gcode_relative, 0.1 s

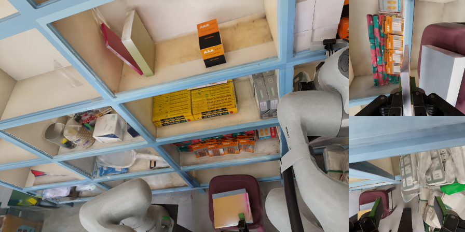R 346 -361 284, 48 1 -88, -3 -100 -3, 87. L 67 -55 -287, 96 13 -27, -25 -11 -96, 12. Camera -158 -197 1006, 51 34 -79, 10 -94 -33

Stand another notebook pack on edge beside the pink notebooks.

T1 G91 G1 X0.0 Y0.0 Z0.0 A0.0 B0.0 C0.0 S87.5
T2 G91 G1 X1.5 Y2.1 Z11.7 A-1.1 B-0.3 C0.5 S0.0
